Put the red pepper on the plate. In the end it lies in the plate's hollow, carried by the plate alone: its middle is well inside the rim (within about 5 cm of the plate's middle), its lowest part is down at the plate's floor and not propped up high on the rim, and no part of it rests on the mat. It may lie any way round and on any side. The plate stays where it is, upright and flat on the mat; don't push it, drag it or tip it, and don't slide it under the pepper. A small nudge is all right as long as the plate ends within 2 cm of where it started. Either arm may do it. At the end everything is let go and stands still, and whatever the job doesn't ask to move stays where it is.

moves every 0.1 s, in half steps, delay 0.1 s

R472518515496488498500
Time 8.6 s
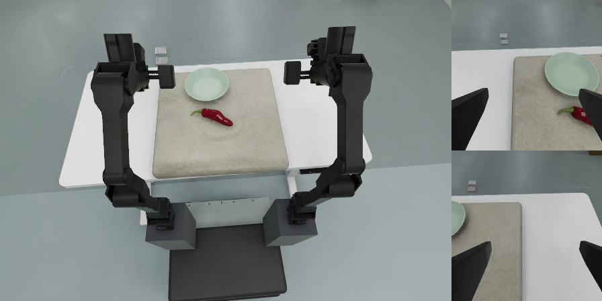C563 R566636386498564577600498504086 L442634381498562578600501502087

R398568549489454495500
R306634565481414490500
R240686543477388489500
R332622511487428492500
R338618476491432495500
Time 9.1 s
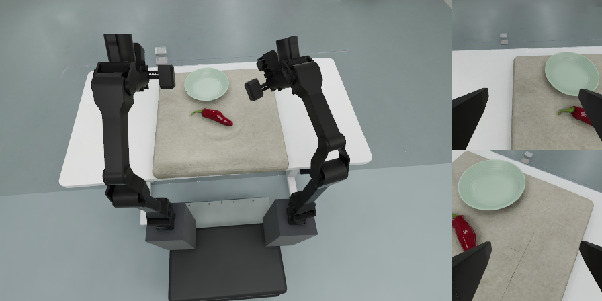C563 R529663395463574556581497558086 L442634381498563578600501502087

R328628450490426497500
R347620443490432497500
R439554471494470499500
R492506497
hold
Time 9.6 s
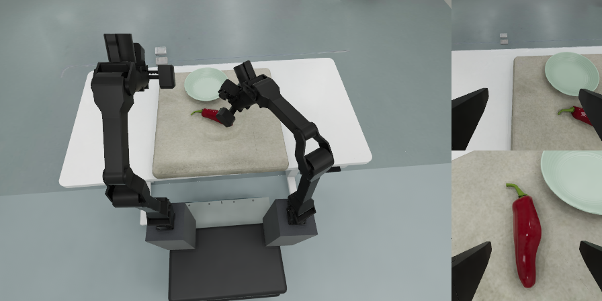C563 R500685387445578531549500587086 L442634381498563578600501502087

hold
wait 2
R494510501
R488518503
R484528502500498500500
R486526502
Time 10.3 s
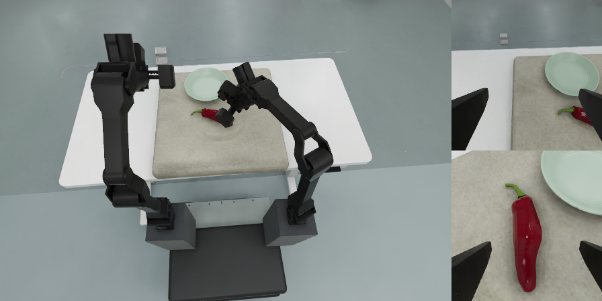C563 R499687387445577531549500587086 L442634381498563578600501502087

R490518501
R492518501500498500500
R490518501
R490520503
R492518503500498500500
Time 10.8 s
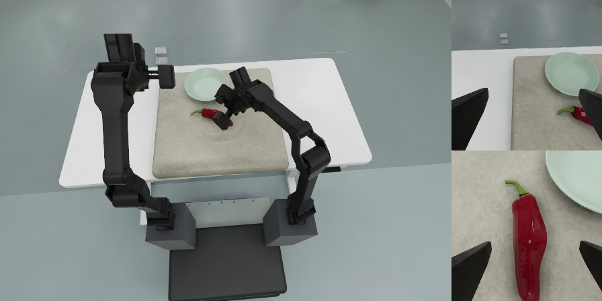C563 R497692388444577530548500588086 L442634381498563578600501502087

R492514503
R492514501
R494512501
R494514499
R494512501
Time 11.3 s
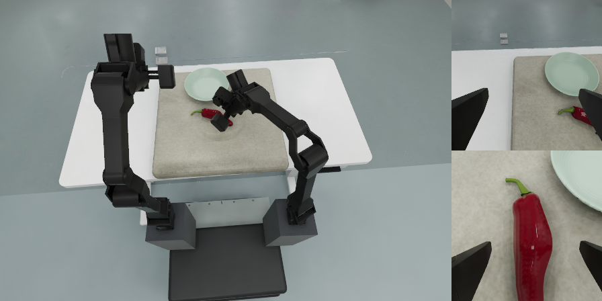C563 R494695389444577530547500588086 L442634381498563578600501502087

R496508502
R496510502500498498495
R498508502500498498495
R498506502500498500490
R496506502500500500490
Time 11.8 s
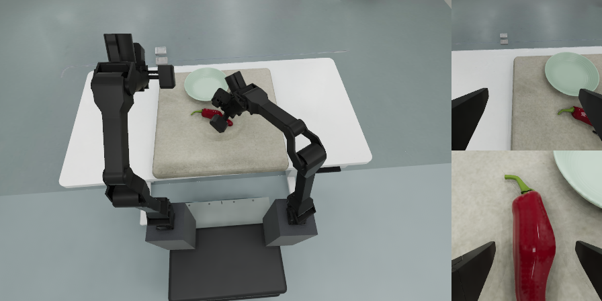C563 R493698389444578529547500588078 L442634381498563578600501502087

R496508502500500500495
R496510502
R496508500500498500496
R496508500500498500493
R496506502
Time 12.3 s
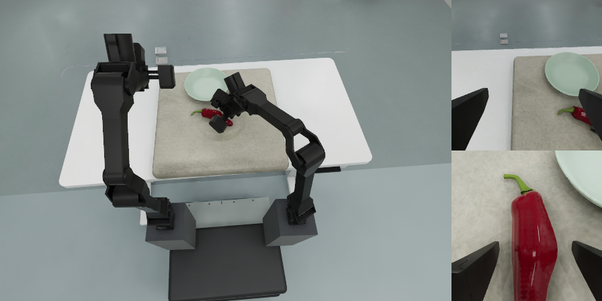C563 R492699389444577529546500589066 L442634381498563578600501502087

R496508502
R496510500
R498506500
R500502500500500500495
R500502500500500500495
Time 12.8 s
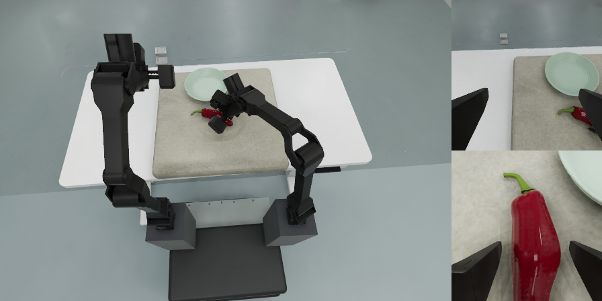C563 R492701390444577529546500589065 L442634381498563578600501502087

R498500500500500500490
R500500500500500500490
R500500500500500500495
R500500500500500500490
R500500500500500500490
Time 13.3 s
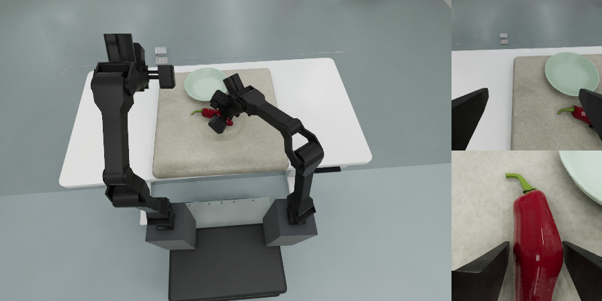C563 R491701390443577529546500589047 L442634381498563578600501502087

R500500500500500498490
R500500500500500498490
R500500500500500500495
R500502498500500500490
R500502498500498500495
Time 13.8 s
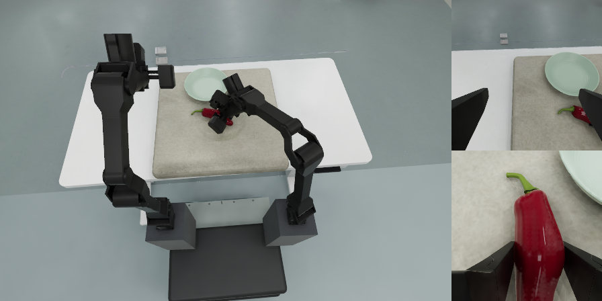C563 R491701390444578529546500589039 L442634381498563578600501502086

R500500500500498500495
R500500500500500500495
R500500500500500500505
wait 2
R500488500
R500476500
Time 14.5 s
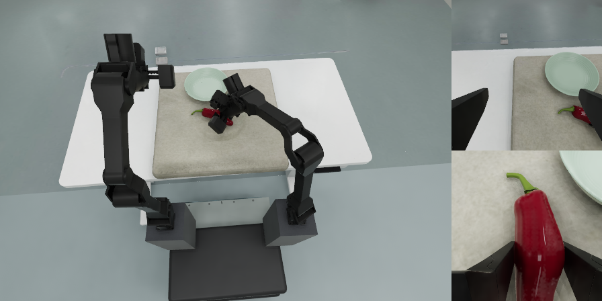C563 R491701390444577529545500589039 L442634381498563578600501502086

R500470498
R498468500
R498478500
R500478500
R500474500
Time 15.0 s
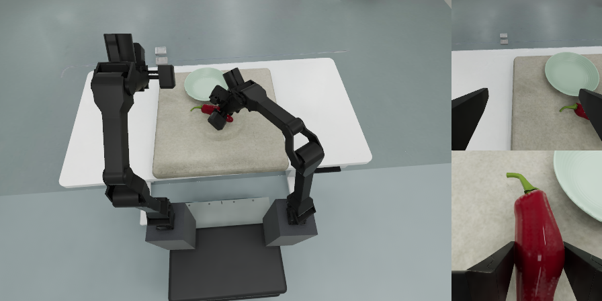C563 R491694390444577529545500589039 L442634381498563578600501502086

R500468500
R500468500
R498470498
R500476500
R500490500
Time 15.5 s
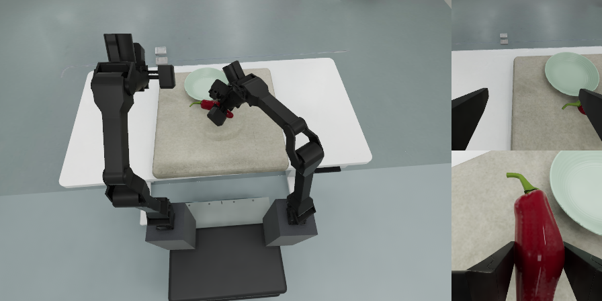C563 R491688390444577529545500589039 L442634381498563578600501502086

hold
hold
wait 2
R495498509500502500500
R485494541504510502500
R475490578509518507500
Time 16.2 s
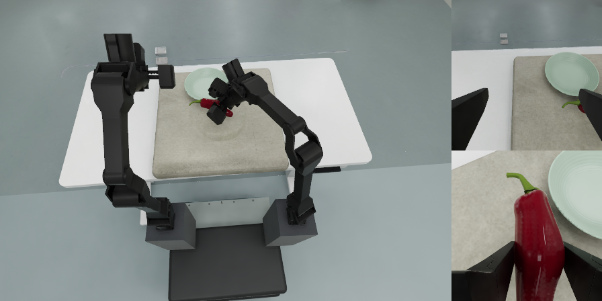C563 R491686392444577530546500589039 L442634381498563578600501502086

R468486609513526512500
R464488625516532516500
R463490629516534518500
R468490623516532520500
R476492606514528520500
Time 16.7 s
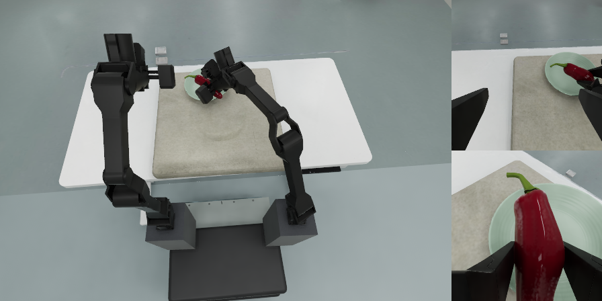C563 R482685419446566552567496574039 L442634381498563578600501502086

R485496581510522515500
R492498549507514509500
R496498520504506504500
R498498504
hold
